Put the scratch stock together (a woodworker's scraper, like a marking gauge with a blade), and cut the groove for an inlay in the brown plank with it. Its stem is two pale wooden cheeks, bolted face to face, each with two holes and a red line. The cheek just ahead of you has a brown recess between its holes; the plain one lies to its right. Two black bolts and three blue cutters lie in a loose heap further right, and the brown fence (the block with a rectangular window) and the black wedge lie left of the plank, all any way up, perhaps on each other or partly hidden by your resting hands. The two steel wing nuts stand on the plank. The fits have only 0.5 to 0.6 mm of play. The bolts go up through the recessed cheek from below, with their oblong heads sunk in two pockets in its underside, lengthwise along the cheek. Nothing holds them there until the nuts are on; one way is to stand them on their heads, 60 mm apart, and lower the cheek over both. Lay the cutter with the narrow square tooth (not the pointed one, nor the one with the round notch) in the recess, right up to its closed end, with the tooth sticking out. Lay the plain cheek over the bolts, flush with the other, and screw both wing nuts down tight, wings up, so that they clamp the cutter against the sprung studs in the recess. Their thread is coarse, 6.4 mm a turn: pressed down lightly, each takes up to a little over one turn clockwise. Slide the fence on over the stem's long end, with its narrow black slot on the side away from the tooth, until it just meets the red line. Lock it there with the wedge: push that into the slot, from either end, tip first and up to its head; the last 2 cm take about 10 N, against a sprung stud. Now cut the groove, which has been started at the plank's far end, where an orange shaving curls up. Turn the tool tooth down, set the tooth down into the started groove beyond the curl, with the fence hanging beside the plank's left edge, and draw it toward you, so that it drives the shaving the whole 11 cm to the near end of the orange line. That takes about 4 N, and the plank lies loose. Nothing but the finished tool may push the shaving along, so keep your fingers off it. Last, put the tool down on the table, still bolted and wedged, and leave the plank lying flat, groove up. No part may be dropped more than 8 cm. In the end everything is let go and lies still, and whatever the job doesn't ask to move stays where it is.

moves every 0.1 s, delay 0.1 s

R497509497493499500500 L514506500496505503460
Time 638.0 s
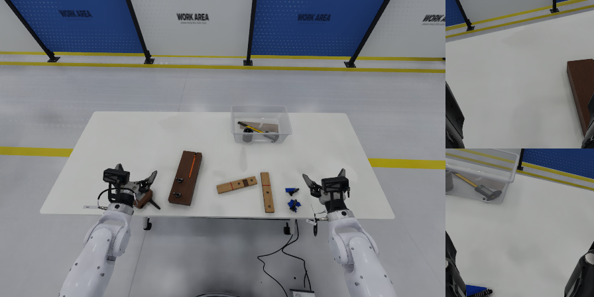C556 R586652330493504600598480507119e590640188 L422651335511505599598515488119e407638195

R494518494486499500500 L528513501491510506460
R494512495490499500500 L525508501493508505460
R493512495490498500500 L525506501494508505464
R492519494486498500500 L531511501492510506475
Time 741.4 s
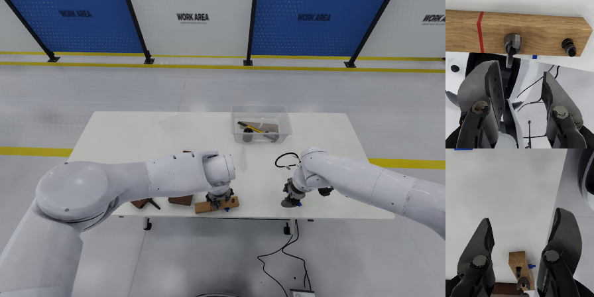C556 R559682312493600500499500400053e607577261 L495684311505600498594496533035e432581279

L451498529501472505500e491481499
L455497529502482503500
L468498520501488501500
L470499518501489501500
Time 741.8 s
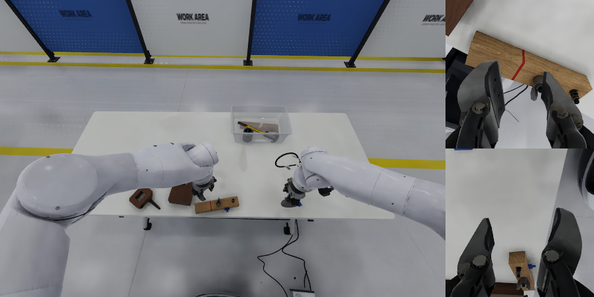C556 R559682312493600500499500400053e607577261 L478683322501600500577500564035e429575279

L468500519500488501500e495493499
L469500518500488501500e498491500
L468498520501488501500
L471498519501488500500
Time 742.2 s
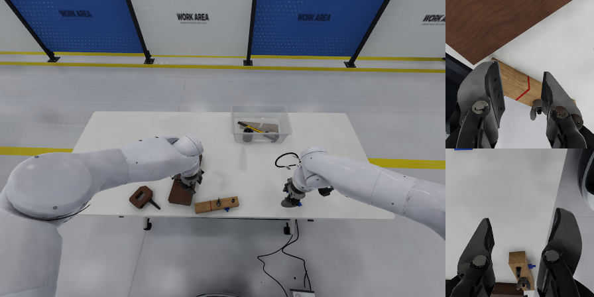C556 R559682312493600500499500400053e607577261 L467683328501600500565500576035e426574279

L471500517501489501500
L482501509500494501500e505494501
L485501507500495501500e509492502
L484499510501495502500
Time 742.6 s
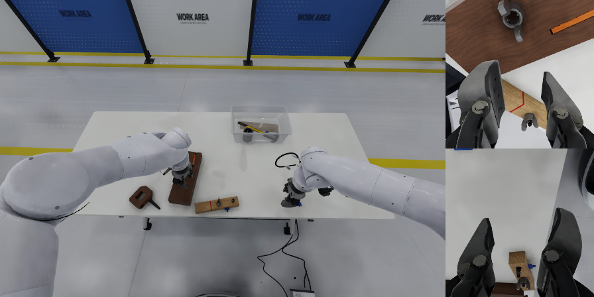C556 R559682312493600500499500400053e607577261 L459683333501600500556500583035e425573278

L485499510501494501500
L488499507500495500500
L489501505499496500500e507496501
L491501504e510494502
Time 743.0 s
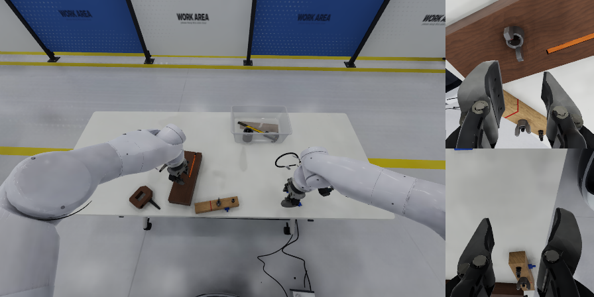C556 R559682312493600500499500400053e607577261 L454683336502600499550500587035e426573279

L491499506501498502500
L492498506501497501500
L493499505
L493500503500498501500e508497501
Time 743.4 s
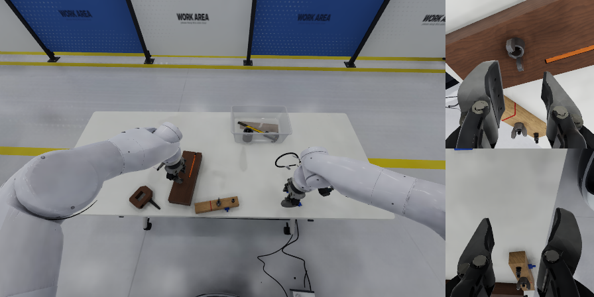C556 R559682312493600500499500400053e607577261 L452682338501600500547499588035e429572279

L495501501e508496501
L498499502
hold
hold
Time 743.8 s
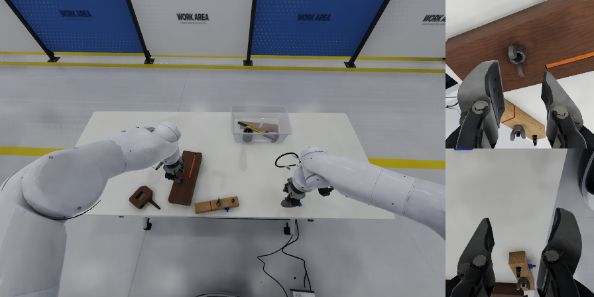C556 R559682312493600500499500400053e607577261 L451682338500600500546500589035e430572279

hold
L500507498500499500500
L500512496
L500515494500498500500
L500512496
L500510496e508503501
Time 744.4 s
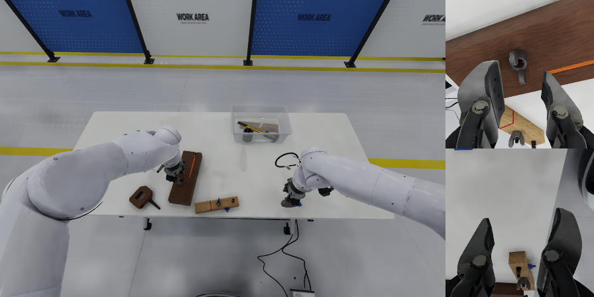C556 R559682312493600500499500400053e607577261 L451686337500600501544499590035e430573279

L499509498e510503501
L498508500
L499507500
L500507499
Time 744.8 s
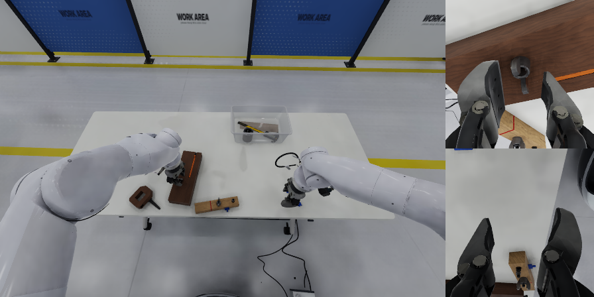C556 R559682312493600500499500400053e607577261 L451689337500600501544499590035e433574279

L500507499
L500505499
L500503499e506501501
Le505499501
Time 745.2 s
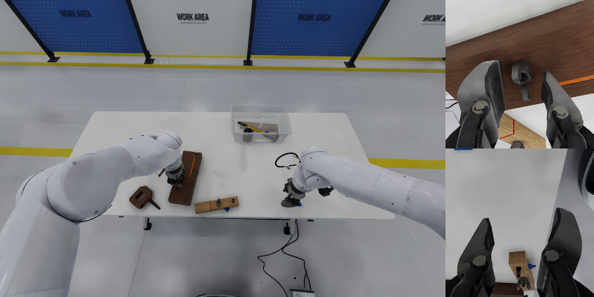C556 R559682312493600500499500400053e607577261 L451691337501600500544499590035e433576280

hold
hold
L499500500500500500465
L499500500500500500465
